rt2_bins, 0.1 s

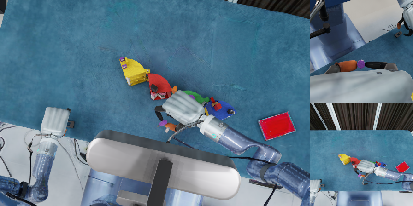R 319 -9 257, -45 41 -79, 52 84 14, 14, tips 4 103 105, -8 117 132, -13 79 74, -29 85 66, -47 88 59. L 256 351 50, 1 -7 -100, 100 6 0, 38, tips -1 99 117, 14 134 135, 23 76 92, 36 81 76, 55 87 71. Camera 216 -5 1103, 18 4 -98, 23 -97 0

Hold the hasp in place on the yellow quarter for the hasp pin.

0 128 128 128 128 128 128 255 128 128 128 128 128 128 128 128 128 128 128 128 128 128 128 128 128 128 128 128 128 146 128 128 128 128 128 128 128 128 128 128 128 128 128 128 128
